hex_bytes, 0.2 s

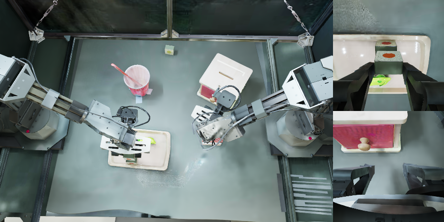R 177 882 348, 35 75 57, 85 1 -53, 45. L -137 877 207, -2 100 1, -100 -2 8, 37. Camera 955, -1 92 38, 100 1 0

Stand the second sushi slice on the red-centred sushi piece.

7FE8227F37FC8077FA3F580F807825800800800FFF
